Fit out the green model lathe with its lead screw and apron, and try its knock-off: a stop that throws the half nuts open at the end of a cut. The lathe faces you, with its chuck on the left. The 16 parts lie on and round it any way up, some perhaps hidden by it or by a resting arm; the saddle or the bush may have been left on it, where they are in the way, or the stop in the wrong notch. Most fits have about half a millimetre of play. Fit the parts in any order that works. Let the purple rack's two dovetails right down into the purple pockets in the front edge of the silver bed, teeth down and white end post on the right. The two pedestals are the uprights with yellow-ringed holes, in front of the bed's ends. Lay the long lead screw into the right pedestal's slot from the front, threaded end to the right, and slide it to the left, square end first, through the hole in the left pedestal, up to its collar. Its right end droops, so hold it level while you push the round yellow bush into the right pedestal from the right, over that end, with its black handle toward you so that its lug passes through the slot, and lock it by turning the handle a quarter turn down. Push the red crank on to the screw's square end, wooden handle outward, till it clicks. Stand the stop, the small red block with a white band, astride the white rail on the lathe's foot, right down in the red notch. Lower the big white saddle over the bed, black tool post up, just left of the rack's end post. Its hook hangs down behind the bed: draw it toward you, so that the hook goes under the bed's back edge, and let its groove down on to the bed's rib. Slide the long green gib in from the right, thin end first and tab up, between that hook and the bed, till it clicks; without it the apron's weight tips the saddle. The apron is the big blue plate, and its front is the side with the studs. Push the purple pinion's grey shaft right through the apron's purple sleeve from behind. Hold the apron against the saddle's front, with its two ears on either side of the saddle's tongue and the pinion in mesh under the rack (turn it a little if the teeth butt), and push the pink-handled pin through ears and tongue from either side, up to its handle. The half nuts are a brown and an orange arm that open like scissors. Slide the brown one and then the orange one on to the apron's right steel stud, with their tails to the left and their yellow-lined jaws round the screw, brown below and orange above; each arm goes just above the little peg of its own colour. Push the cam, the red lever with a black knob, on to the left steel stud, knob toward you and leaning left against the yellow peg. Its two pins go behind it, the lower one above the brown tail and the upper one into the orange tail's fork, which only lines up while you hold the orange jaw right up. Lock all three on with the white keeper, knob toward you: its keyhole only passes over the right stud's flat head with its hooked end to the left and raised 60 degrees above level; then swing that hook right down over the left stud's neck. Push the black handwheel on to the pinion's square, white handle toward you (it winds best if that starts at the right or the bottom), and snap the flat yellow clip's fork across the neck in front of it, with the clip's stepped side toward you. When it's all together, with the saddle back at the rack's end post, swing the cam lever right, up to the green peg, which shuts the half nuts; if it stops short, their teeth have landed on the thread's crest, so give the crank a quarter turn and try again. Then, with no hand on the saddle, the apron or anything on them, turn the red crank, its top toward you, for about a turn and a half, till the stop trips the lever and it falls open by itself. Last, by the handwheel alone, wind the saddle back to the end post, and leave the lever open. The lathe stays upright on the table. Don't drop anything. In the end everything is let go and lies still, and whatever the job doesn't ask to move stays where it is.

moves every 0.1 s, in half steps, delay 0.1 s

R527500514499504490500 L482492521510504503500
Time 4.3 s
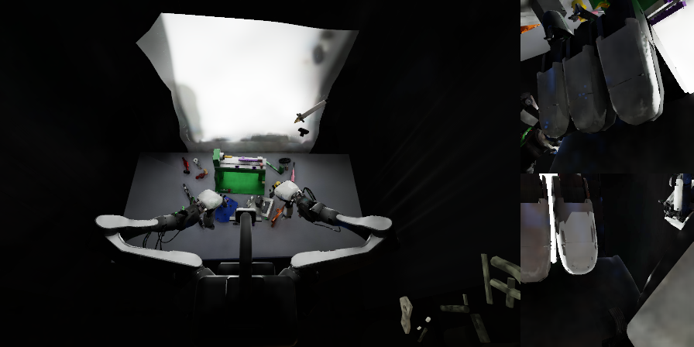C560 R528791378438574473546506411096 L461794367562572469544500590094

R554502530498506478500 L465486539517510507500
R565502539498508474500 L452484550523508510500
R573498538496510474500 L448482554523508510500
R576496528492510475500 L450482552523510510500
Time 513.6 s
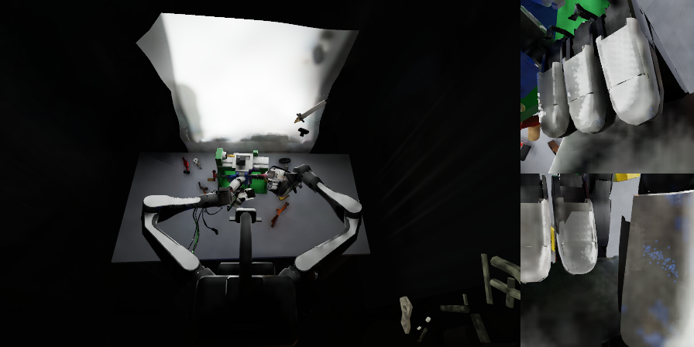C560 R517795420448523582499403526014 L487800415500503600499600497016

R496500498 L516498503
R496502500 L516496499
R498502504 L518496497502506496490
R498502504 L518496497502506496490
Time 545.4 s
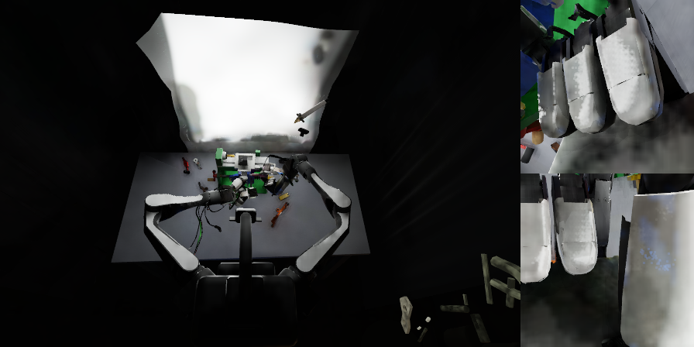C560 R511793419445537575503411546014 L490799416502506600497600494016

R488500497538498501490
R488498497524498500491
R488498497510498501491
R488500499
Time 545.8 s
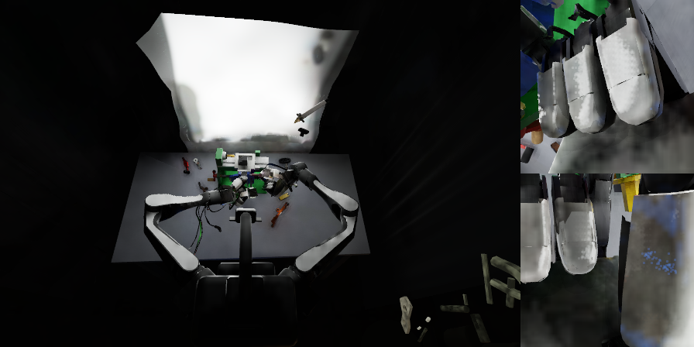C560 R511793419446525580502405532014 L490799416502506600497600494016

R490500501
R490500501
R488500501
R492500501
R494500502
R494500502
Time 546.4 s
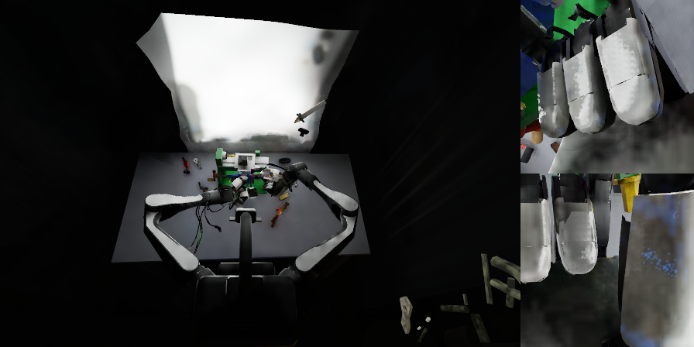C560 R510793419445525580502405531014 L490799416502506600497600494016

R494498500
R494498500
R496500500
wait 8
R496498502484500501491
R494498502470500502491
R492500499460498501491 L502498500
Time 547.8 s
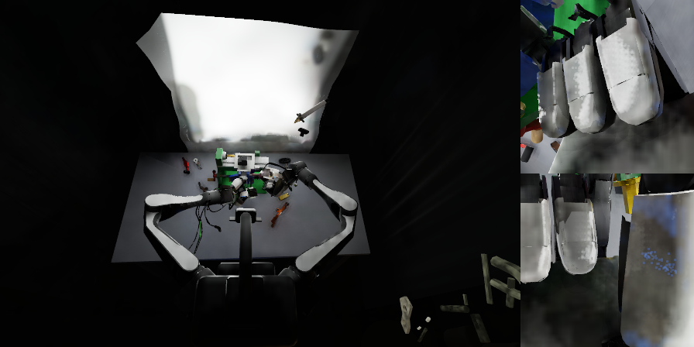C560 R510793419445531577503408539014 L489799416501506600497600494016

R492500501460500501491
R492500501464500501491
R490500501468498501491
R490500501496500502491
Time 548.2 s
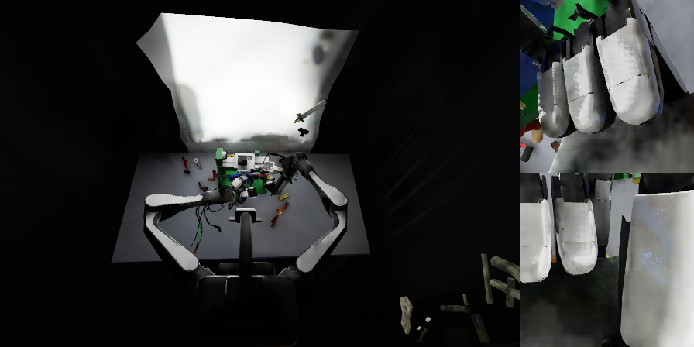C560 R510793420445549567503420560014 L489799416501506600497600494016

R488502501524502500491
R488500499538500501491
R490496497540500501491 L506498500
R492496495542500501491 L508498499
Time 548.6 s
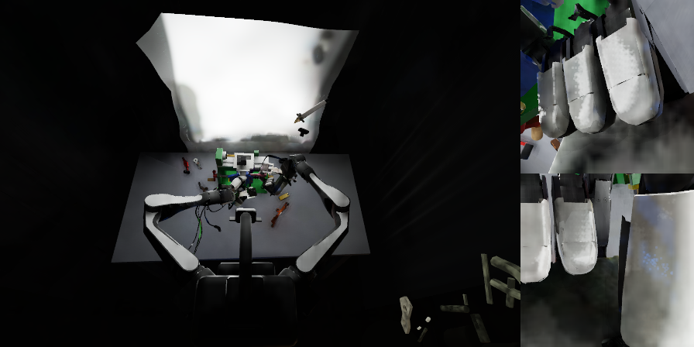C560 R509794420445536576502411545014 L488799416500507600497600494016

R492496495542500501491 L508500499
R492496495522498502491 L508500499
R490496495502498502491 L508498499
R494498498480498502491 L508500499
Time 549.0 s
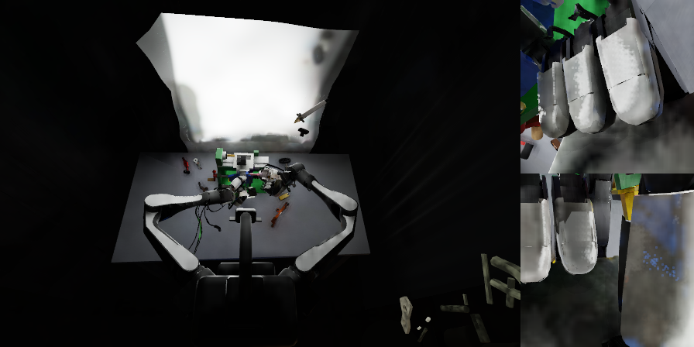C560 R509793420446523581502404528014 L488799416500506600497600494016

R494500498466498503491 L508500499
R496502498460500501491 L508500497
R494500500458500501491 L504500498
R492500497474498502491 L504498498
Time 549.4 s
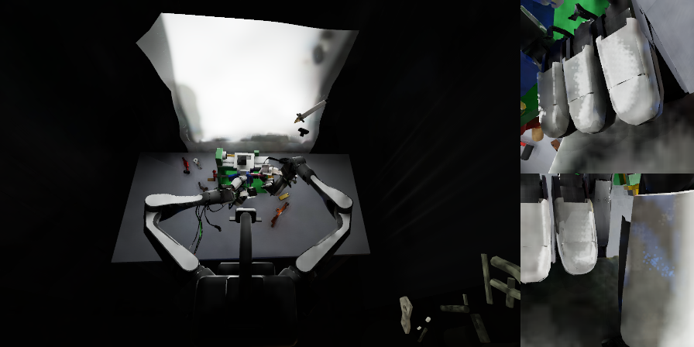C560 R509794420445541573503414550014 L489799416501506600497600494016

R494500498490498501491
R492498497
R492498497
R492498495
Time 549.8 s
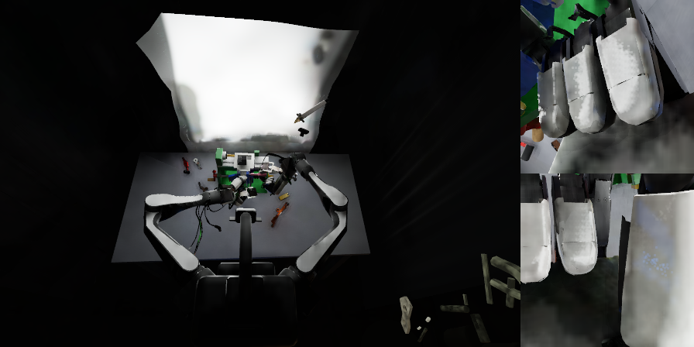C560 R509794420445544571503416554014 L489799416501506600497600494016

R492496497
R492496497
R492496497
R492498495
R494498496
R492498497
R492496497
R492496497
R494498498
R494498498
R494498498
R496500498
R496500498
R496498498
R496498498
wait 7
R500502496 L498500498
R504502496 L496500494
R506502496 L494500494
R510500499 L495502492
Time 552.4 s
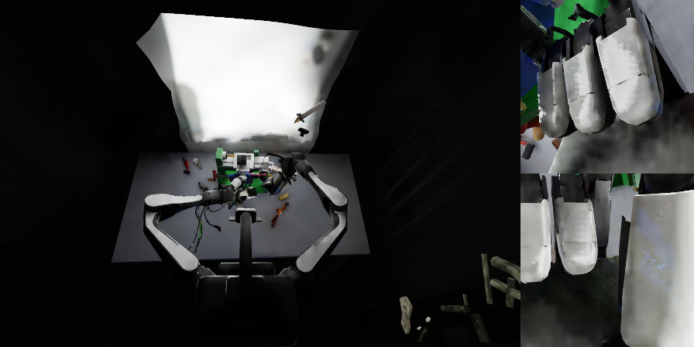C560 R508793420445543571504416554014 L488799416501506600496600494016

R510500499 L496502494
R512500499 L498504494
R512502499 L498504494
R510502499 L498504494
R512502499 L498504494
R512502499 L498504494
R510502499 L498504494
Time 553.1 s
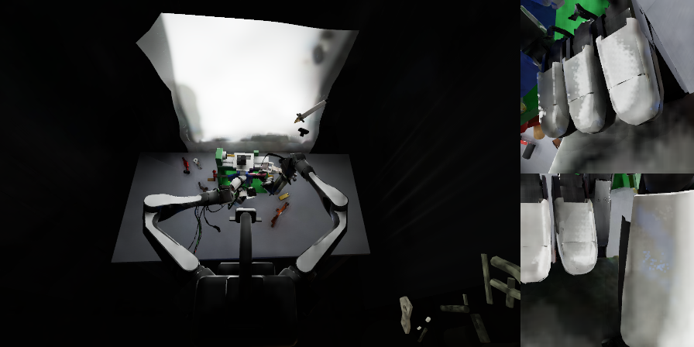C560 R508793420444543571504416554014 L488799416501505600497600495016

R510502501 L498504494
R510502501 L498504496
R508502501 L498506496
R508502503 L498506496
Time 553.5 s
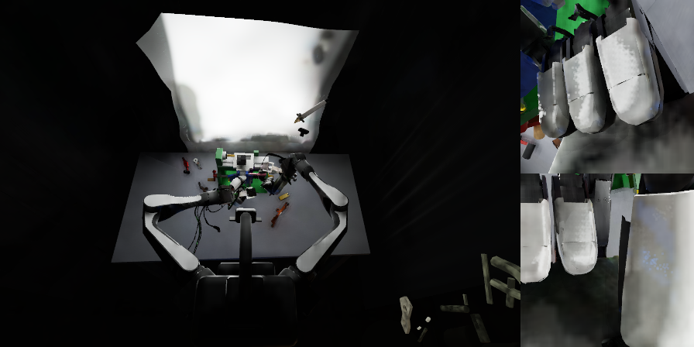C560 R508793420444542571505416554014 L488798416501505600497600495016

R506502502 L498506496
R506502502 L498504496
R506502502 L496504496
R504500502 L498504496
L498504498
L496506498
L496506498
L496504498
L498504498
L496504498
L496504498
L498504498
L496504498
L496504498
L496506498
L496504498
L496504498
L496504498
L496504498
L496506498498500500520
L496504498498500500520
L496504498498498500516
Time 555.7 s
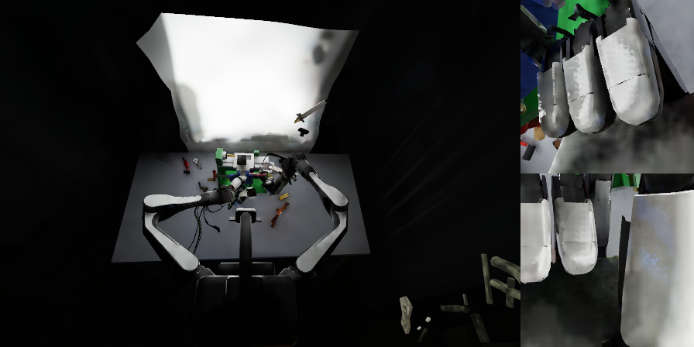C560 R509793420445543571503416554014 L492798413506506600500600494021

L477506510500492504509
L467510515499492508507
L473508514500492506505
L479504510500494504505
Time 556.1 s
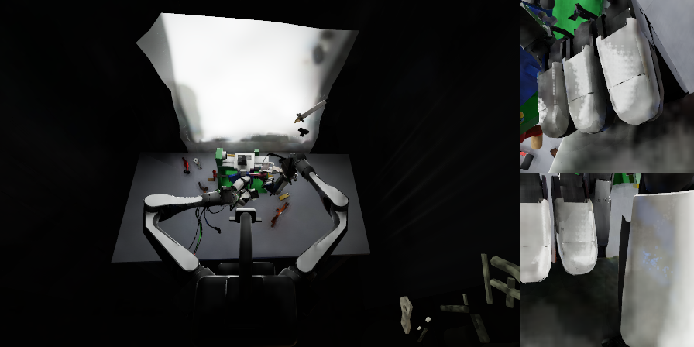C560 R509793420445543571504416554014 L491798414504506600499600494026

L490502505
L494502502
L496502502
hold
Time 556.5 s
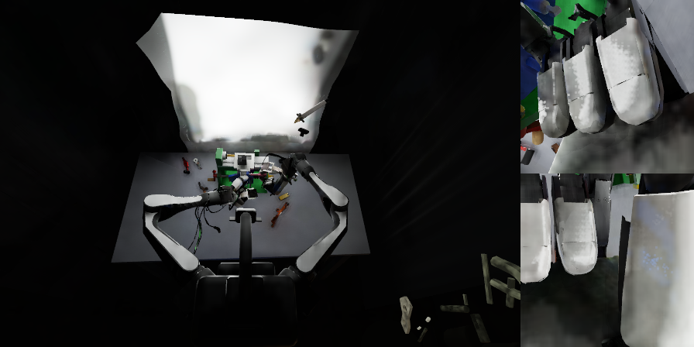C560 R509793420445543571504416554014 L490798415503506600499600495026

hold
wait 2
L499500484
L497500468498498502500
L499498442
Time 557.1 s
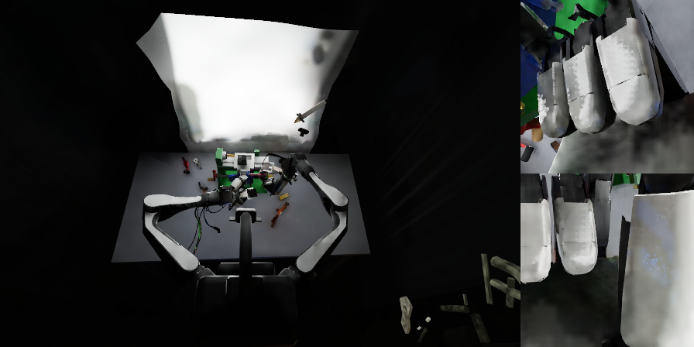C560 R509793420445543571504416554014 L489798413501506600498600494026

L502494426500502500500
L503468456509498487500
L506442494518494475500
L505426516523492468500
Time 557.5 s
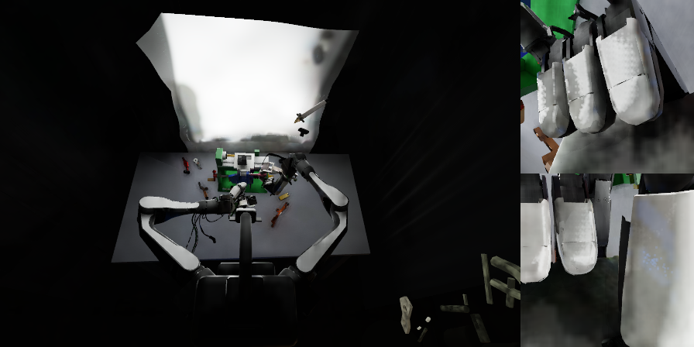C560 R509793420445543571504416554014 L489793405497500600506600500027

L501424516521492468500
L499426512519494467496
L499426512519496465500
L497426510517498463495
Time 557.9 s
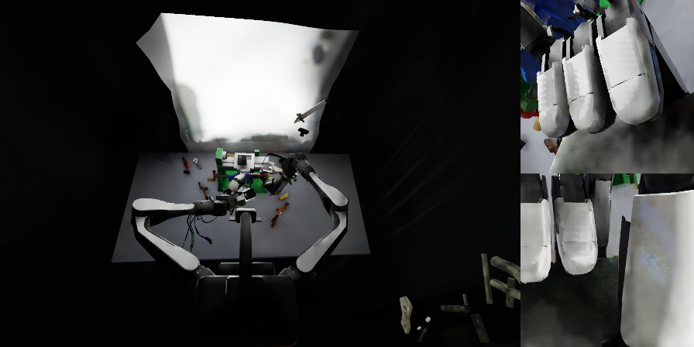C560 R509793420445543571504416554014 L488778410489488599529595515027

L497428508515502465500
L496428506513506465493
L494428506513508463493
L492434505511512465489
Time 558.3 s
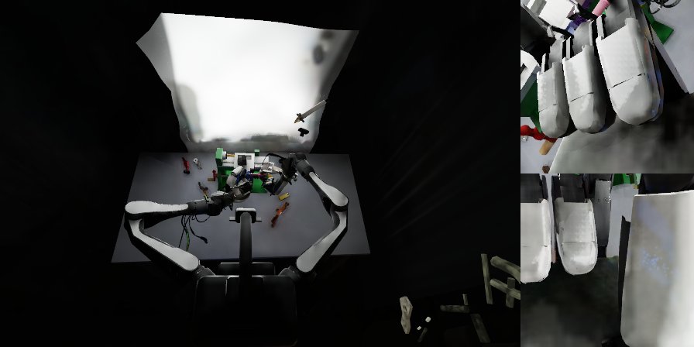C560 R509793420445543571504416554014 L487764411486482597552582523021

L490442505507516466492
L485456507500524470491
L481470511498528478494
L471500518487528487490
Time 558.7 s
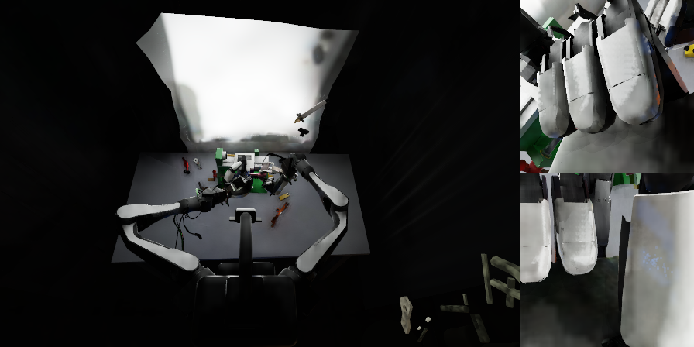C560 R509793420445543571504416554014 L487755412498482598572568514008

L466526521480530498493
L464552521477530512500
L458562525475522514500
L468544520483512511500
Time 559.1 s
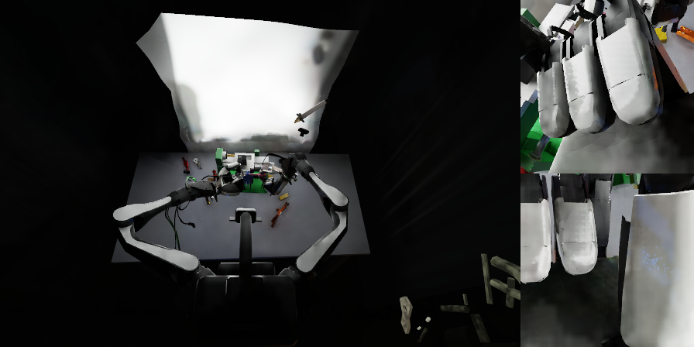C560 R509793420445543571504416554014 L480763415516498599570570490000

L471546518483508511500
L471556516479510514500
L471556514479510514500
L465552517481506515500
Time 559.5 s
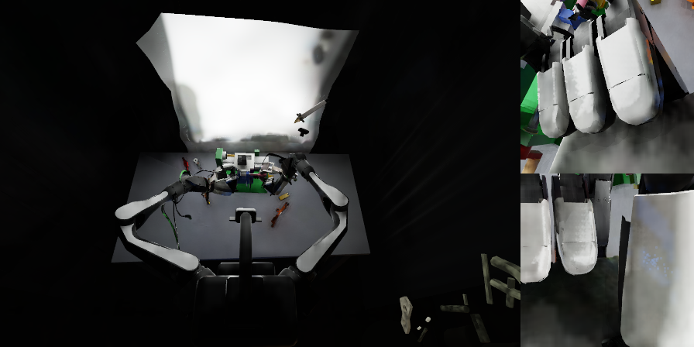C560 R509793420445543571504416554014 L474773418521513597563574476000

L463558517479504516500
L465556515479504514500
L489552513483504511500
L509546509489502509500
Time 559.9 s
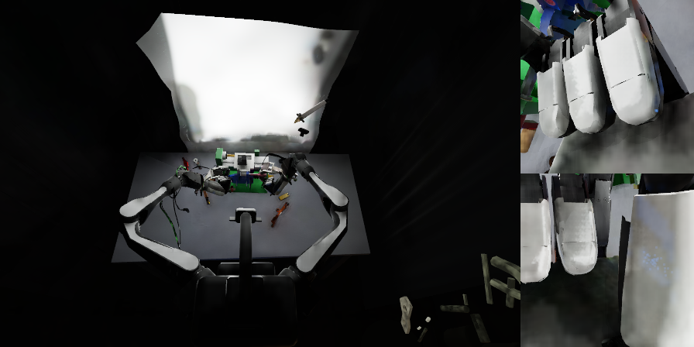C560 R509793420445543571504416554014 L468783422521528594556575465000

L518532503494502506500
L526520498
L528514498
L526510498
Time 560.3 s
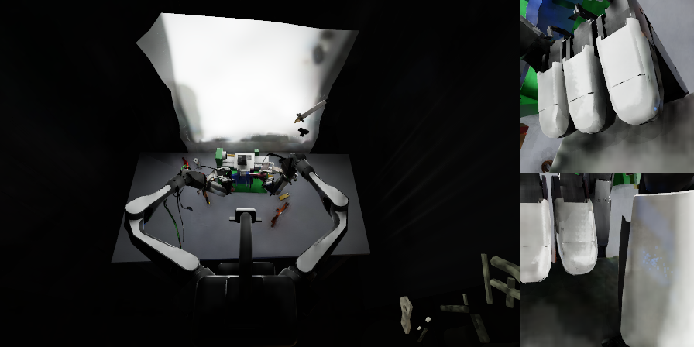C560 R509793420445543571504416554014 L472788422521531593554576463000

L524508498
L520506498
L520504498
L520500498
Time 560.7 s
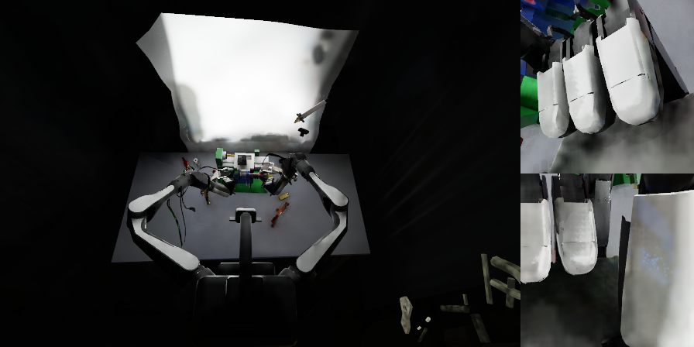C560 R509793420445543571504416554014 L475789422520531593553576463000

L520498496
L518498495
L512498497
L508500499
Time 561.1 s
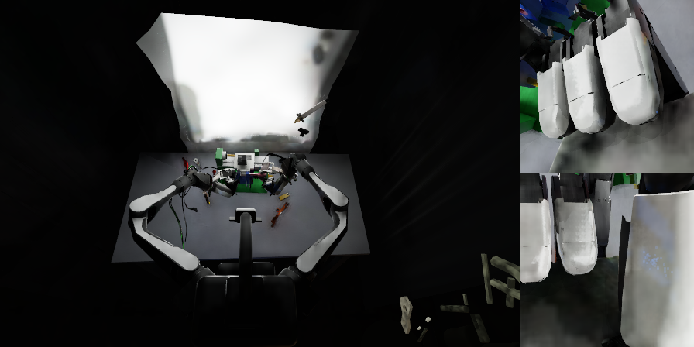C560 R509793420445543571504416554014 L477789422521532593553576462000

L504500498
L504500498
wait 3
R498502500516500499491
R496502502532502499491 L500500500
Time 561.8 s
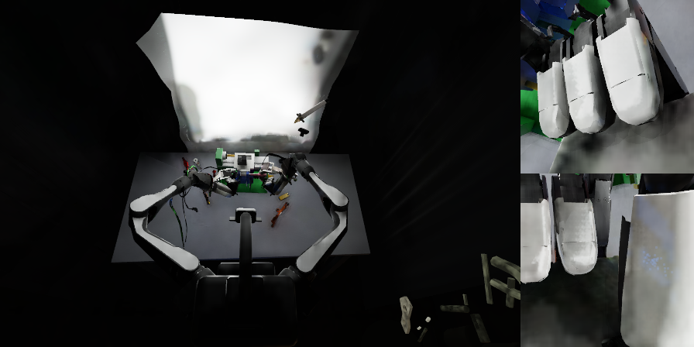C560 R509793420444541572503414551014 L477789422521532593553576462000

R492500497538500499491 L502500500
R492500497540500499491 L504498498
R490498497520500502491 L506498498
R488498497498498502491 L506498498
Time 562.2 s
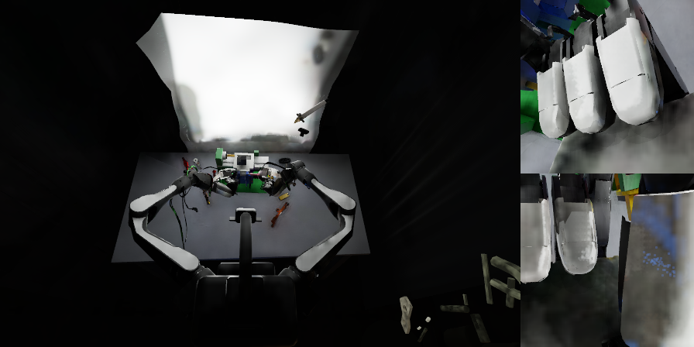C560 R508793420445525580502405531014 L477789422520532593553576462000

R490498497478498502491 L508498499
R490500499466500501491 L508498499
R492500501462500501491 L508498497
R494500504462500501491 L508498497
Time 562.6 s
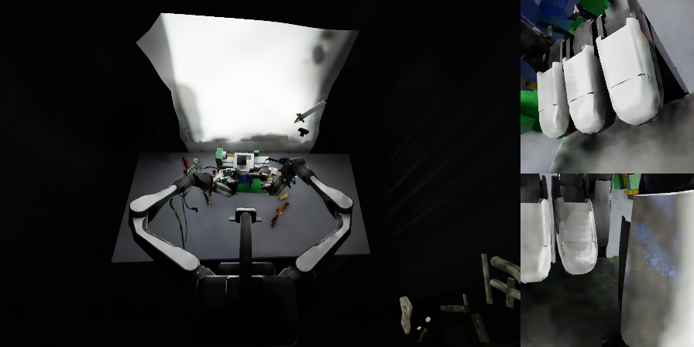C560 R508793420445539574504413549014 L477789422520532593553576462000

R496502504482500499491 L508498499
R498504504504500498491 L506500498
R496504500522500500491 L508500499
R496500500534500499491 L506500498
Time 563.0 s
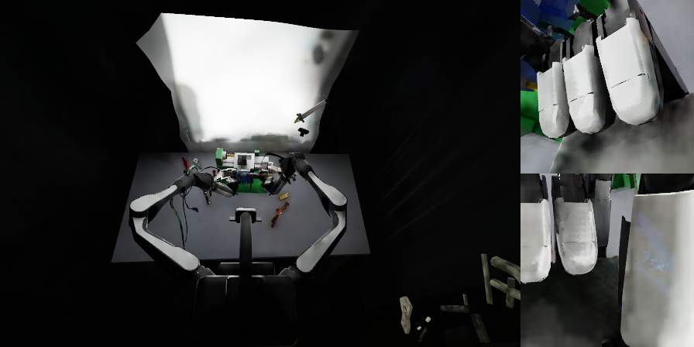C560 R508793420445541572503414551014 L478789422520531593553576463000

R496498498524500500491
R496498498510500501491 L504500500
R496500498
hold
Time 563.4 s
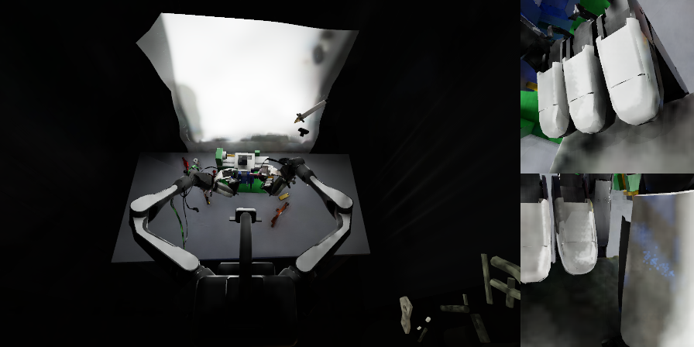C560 R508793420445534576503409542014 L478789422521531593553576462000

R496500500
R496500500
R496500500
R496500500
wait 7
R496498500490500501491
R496498500480498502491 L500500500
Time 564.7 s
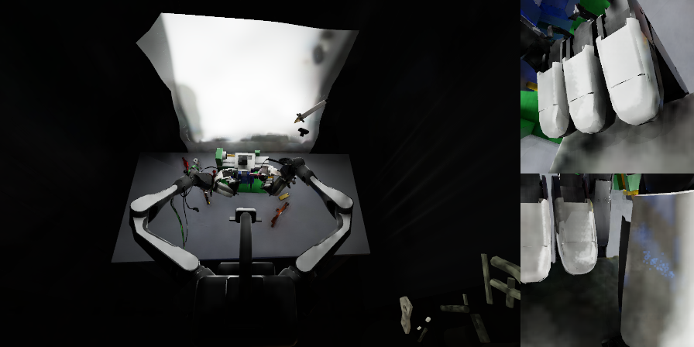C560 R508793420445535576503410543014 L478789422521532593553576462000

R496498502474498502491
R498498502472500502491 L502500500
R498500500482500501491 L504500498
R498500500494500500491 L506500498
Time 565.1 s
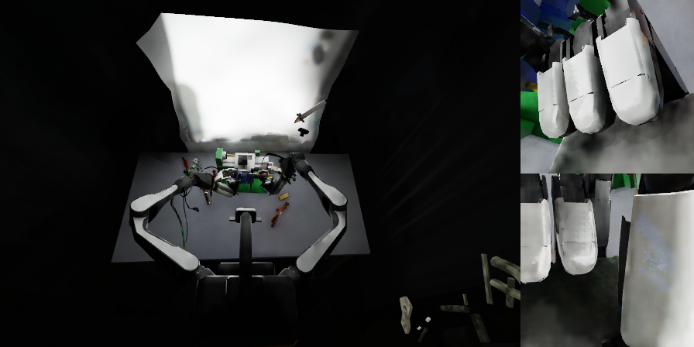C560 R508793420445545570503417556014 L478789422521532593553576462000

L504500498
L504500500
L504500498
L504500498
L504500498
L504500498
L504500498
L504500498
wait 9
R500500500500500500519
R500500500498500500519
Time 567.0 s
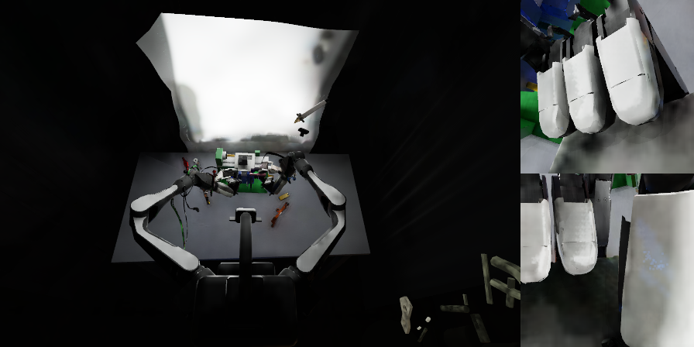C560 R508793420445546570503418557014 L478789422520532593553576463000

R498500500500500500514
R510502503500502498508
R524502506500504496506
R521502508500504496506
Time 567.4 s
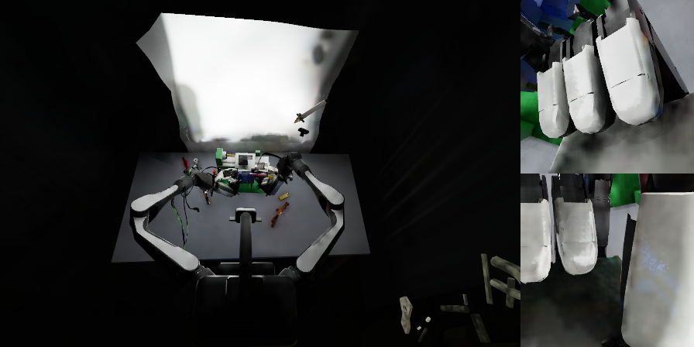C560 R505793419443545568504418557021 L479789422520531593553576463000

R514502505500502498505
R504500502500500500505
hold
hold
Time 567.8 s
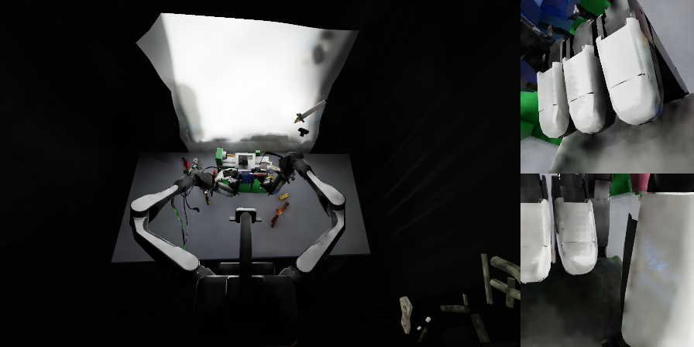C560 R506793420444546569504418557022 L479789422520531593553576463000

hold
hold
R501492488 L483490493
R502484478 L467482485498500500500
R504470454 L464464477502500502500
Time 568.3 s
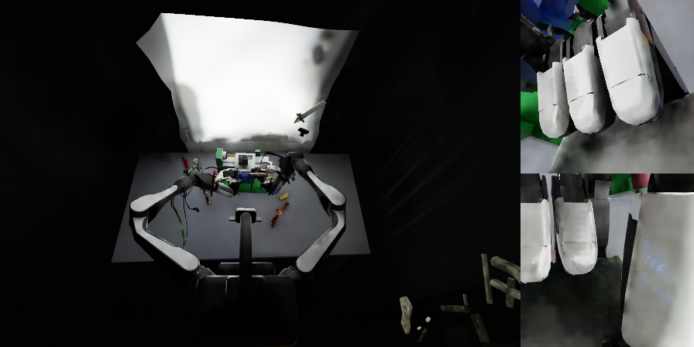C560 R507792418445546570504418557022 L479787420523531592553575461000

R505460438 L458454477507496509500
R502472452 L452456496523494516500
R500488476 L453464512533496519500
R500500494 L456466523536496521500
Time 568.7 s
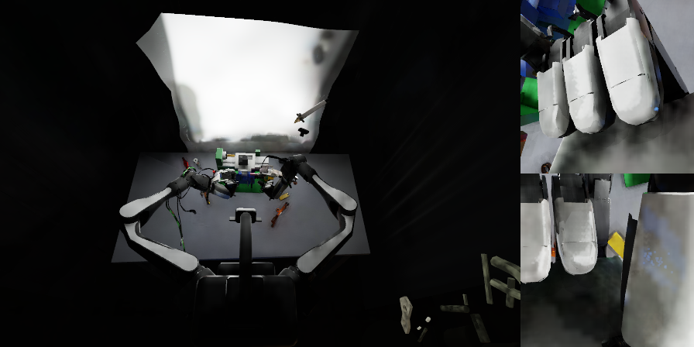C560 R507787410444546569504418558022 L476780417523521595547583471000

L460464523537496519500
L466460519537498517514
L467460517537498517506
L471456516539498515500
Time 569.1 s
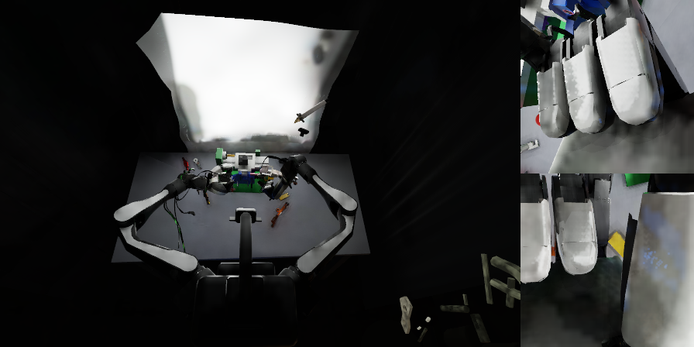C560 R507787410444546569504418557022 L473772420524499597536593493001

L475452516539500513505
L479450512537502513506
L481448511537502513506
L486448505539502511506
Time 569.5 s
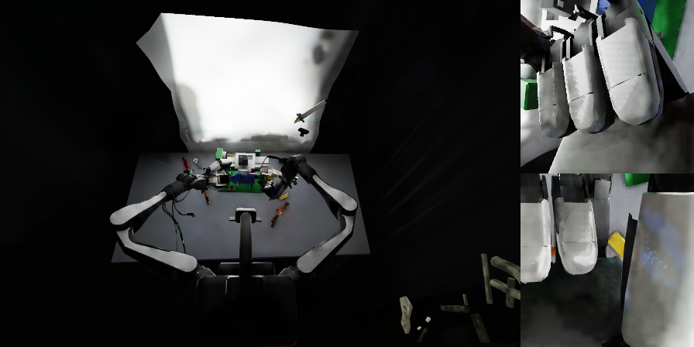C560 R507787410444546569504418557022 L473763421529475592527595517001

L488448503539504509506
L492448497537506509506
L494448498537506509506
L497448492537506509507
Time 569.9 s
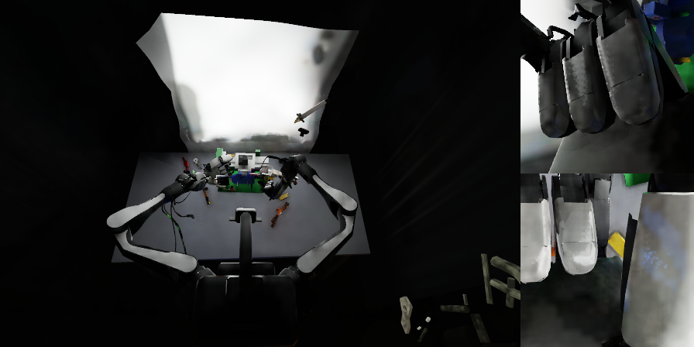C560 R507787410444546569504418557022 L475753420538454580524589540002

L499450490537508509506
L501452484537510509507
L503454484537510509507
L506456480537510509508
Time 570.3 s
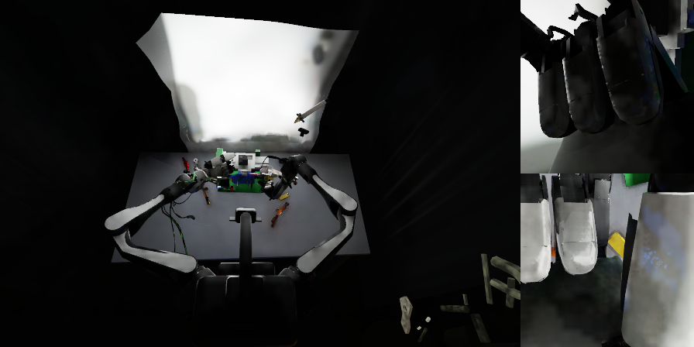C560 R507787410444546569504418557022 L479743415548438561524577559006

L508460477536512507507
L510464473536514507508
L510466473534514507507
L512470471533514509508
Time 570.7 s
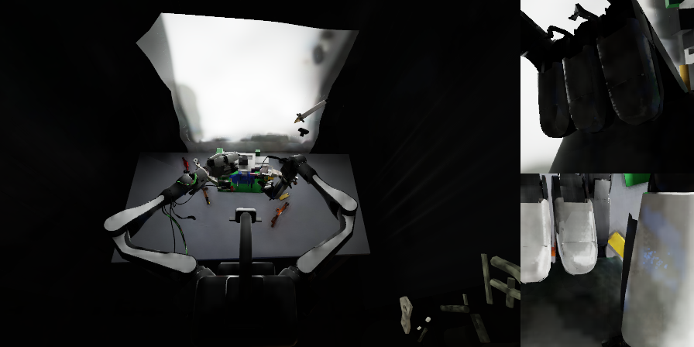C560 R507787410444546569504418557022 L485735409558428538528561574010

L512476469531514508507
L501486484520508506506
L497492486518508505507
L499492484521510508506
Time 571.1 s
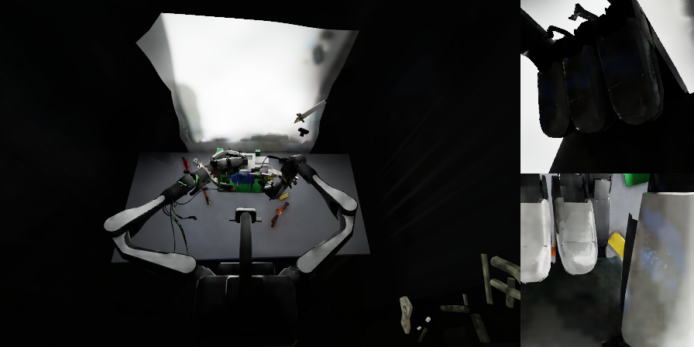C560 R507787410444546569504418557022 L489732403564426519533549581013

L499494484519510508505
L497496490515508507507
L492500495514504505506
L490500497512502505506
